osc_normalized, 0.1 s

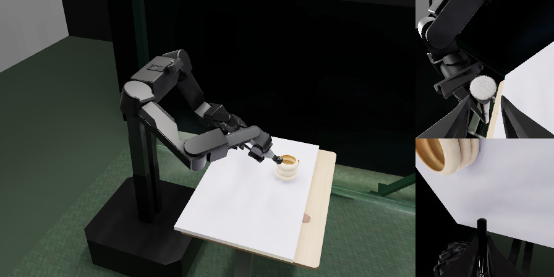R 628 -58 174, -17 54 -82, -31 -82 -48, 10. L 555 -44 206, 47 -88 8, -46 -32 -83, 38. Base. Camera 917 -1472 1242, -29 77 -56, 94 35 0

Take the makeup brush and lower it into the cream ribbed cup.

[0.000, 0.000, 0.000, 0.000, 0.000, 0.000, 1.00, 0.012, -0.017, 0.005, 0.001, -0.003, 0.002, 0.25, 0.000, 0.000, 0.000]
